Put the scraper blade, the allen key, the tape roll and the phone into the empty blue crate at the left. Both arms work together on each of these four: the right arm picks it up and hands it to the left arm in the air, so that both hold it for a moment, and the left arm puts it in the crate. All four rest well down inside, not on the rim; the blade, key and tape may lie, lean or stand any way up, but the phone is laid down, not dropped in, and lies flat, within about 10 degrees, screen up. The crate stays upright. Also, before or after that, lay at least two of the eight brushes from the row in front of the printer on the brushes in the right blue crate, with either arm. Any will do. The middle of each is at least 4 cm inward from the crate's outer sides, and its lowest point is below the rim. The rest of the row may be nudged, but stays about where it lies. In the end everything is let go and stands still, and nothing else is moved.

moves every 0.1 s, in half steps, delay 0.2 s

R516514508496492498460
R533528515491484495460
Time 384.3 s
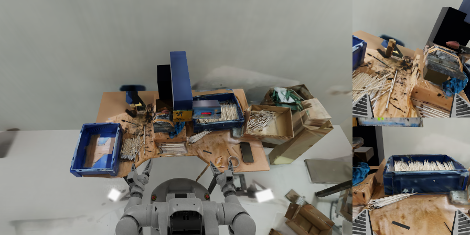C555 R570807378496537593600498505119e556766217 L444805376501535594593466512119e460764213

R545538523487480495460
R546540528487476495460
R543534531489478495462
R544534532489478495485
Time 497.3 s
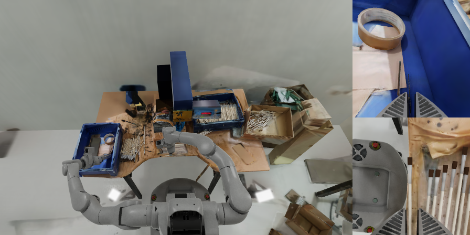C555 R486856410500600500489500599015e545742363 L370853407542573553590463480023e383752303

hold
hold
hold
hold
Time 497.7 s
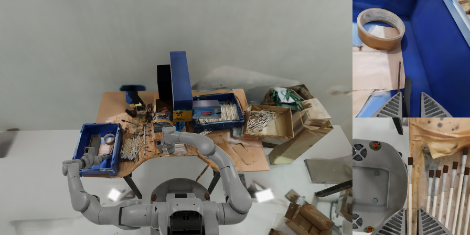C555 R486856410500600500488500599015e545743363 L370854407542573553590462480025e383753303

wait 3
R499502497
R498506495
R497508496
R499510497
R500508500
R499506502
R499504502
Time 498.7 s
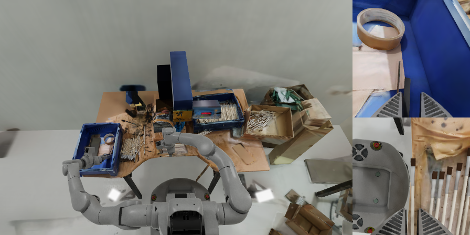C555 R486858409500600499488501599015e545744363 L370854407542573553590462480025e383753303

R499504502
R501504503
R499506502
R499506502e502514496
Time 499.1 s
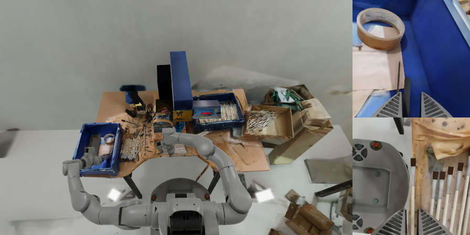C555 R486859409500600499488501599015e545744362 L370854407542573553590462480025e383753303

R499504502e502516496
R499504497
R502504496
R502502496
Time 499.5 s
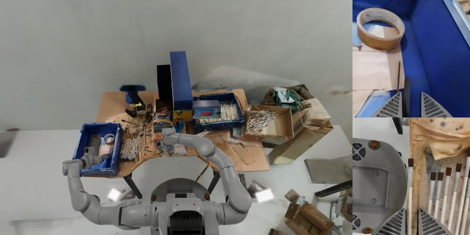C555 R486859410500600500488500599015e545746362 L370854407542573553590462480025e383753303

R502502496
R502502496
R502502496
R502502496
R502502496
R502502496
R502502496
R502502496500500500495
R502502496500500500495
R501502494498500499495
R503500490498502499495
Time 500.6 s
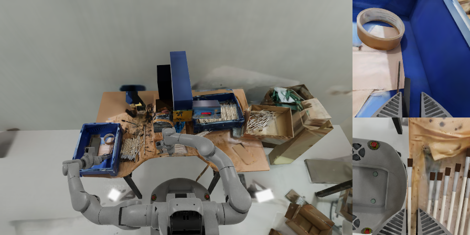C555 R486859410500600501487499599010e545746362 L370854407542573553590462480025e383753303

R503500495498502499495
R502500496
hold
hold
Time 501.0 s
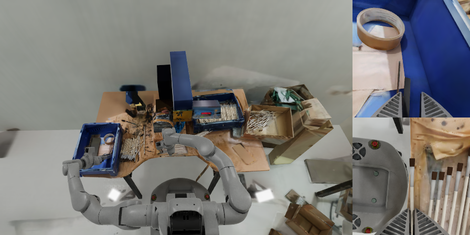C555 R486859409501600500488500599003e545746362 L370854407542573553590462480025e383753303

R499500497499500502507
hold
hold
hold
